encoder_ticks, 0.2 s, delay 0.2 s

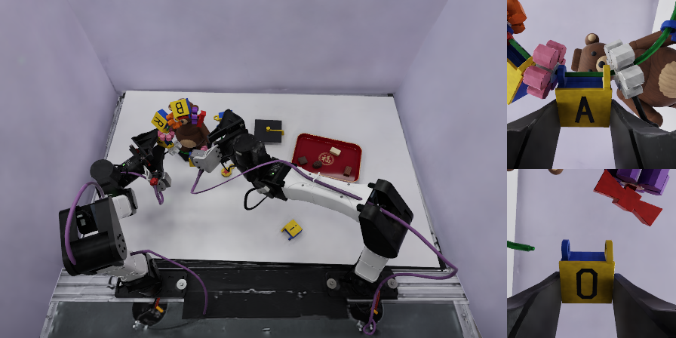R joints 56 100 75 14 23 -90, 372 77 297, 83 54 -15, 9 14 99, 42. L joints 19 85 26 70 67 67, 369 280 222, 67 -74 7, -11 -19 -97, 43. Camera -172 12 949, 52 0 -86, -1 -100 0
2684,3180,2903,2212,2307,1026,42,2263,3012,2339,2848,2806,2808,43

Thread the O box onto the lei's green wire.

2684,3182,2882,2219,2313,1042,32,2263,3012,2339,2848,2806,2808,0
